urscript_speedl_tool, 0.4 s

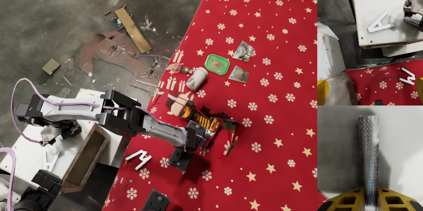R -332 757 190, 2 100 1, -61 1 79, 12. L -304 523 -45, -40 89 23, 48 -1 88, 94. Camera 1180, 0 93 36, 100 0 0

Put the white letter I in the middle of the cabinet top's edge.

speedl(in_tool([0.011, -0.012, -0.060, 0.01, 0.02, 0.35]), a=5) # right
rq_move(255) # right
speedl(in_tool([0.000, 0.000, 0.000, 0.00, 0.00, 0.00]), a=5) # left
rq_move(0) # left
